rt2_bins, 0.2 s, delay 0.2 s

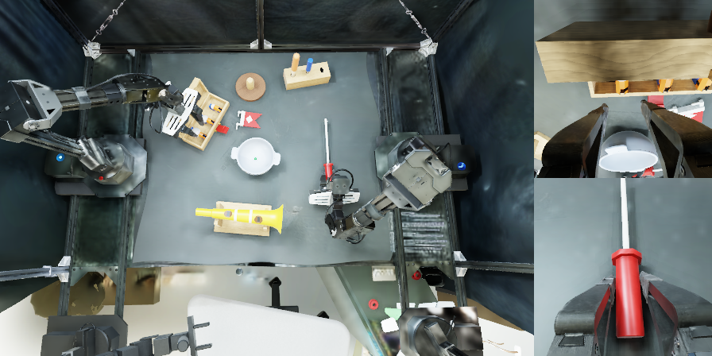R -27 -220 14, 89 2 -45, 2 -100 0, 22. L 107 199 72, -11 -24 -97, 90 -44 0, 32. Camera -266 -8 1058, 21 -1 -98, -1 -100 1

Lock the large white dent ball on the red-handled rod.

0 128 128 133 128 128 128 255 128 127 123 128 128 128 122
